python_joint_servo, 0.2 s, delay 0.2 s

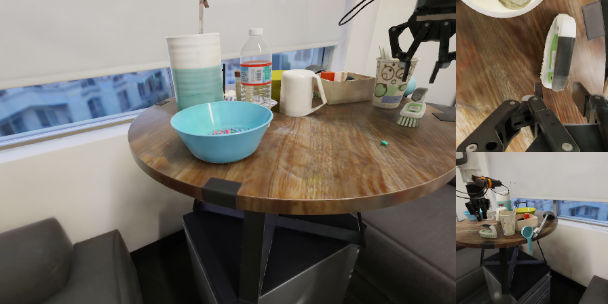R joints 3 -35 -12 -147 -9 114 -110, 364 -72 96, 1 -3 -100, -95 -31 0, 35. Camera 197 490 193, 74 -48 -47, -57 -82 -6
arm.servo_j([0.052, -0.607, -0.202, -2.568, -0.161, 1.987, -1.911])
arm.gripper.move(0.035)

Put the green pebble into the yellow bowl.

arm.servo_j([0.182, -0.650, -0.130, -2.611, -0.089, 1.965, -1.939])
arm.gripper.move(0.030)
